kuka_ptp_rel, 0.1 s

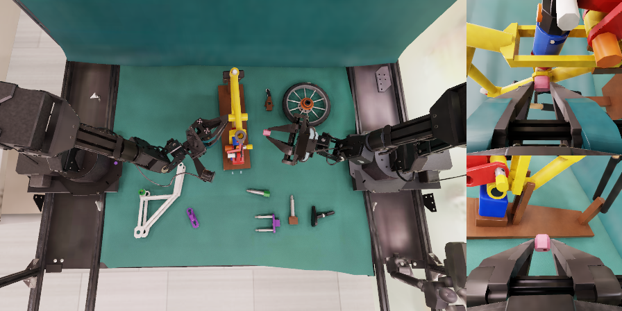R joints -4 7 66 22 -53 -32, 81 -105 85, 35 86 -37, 89 -19 41, 19. L joints -6 14 49 -43 -71 111, 94 34 165, 58 -82 2, 5 1 -100, 19. Camera -150 25 793, 22 -2 -97, 0 -100 2

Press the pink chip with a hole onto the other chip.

R: PTP_REL {A1 -0.01, A2 -0.04, A3 -0.24, A4 0.12, A5 -0.96, A6 -3.94}
R: GRIP(0.0)
L: GRIP(0.0)
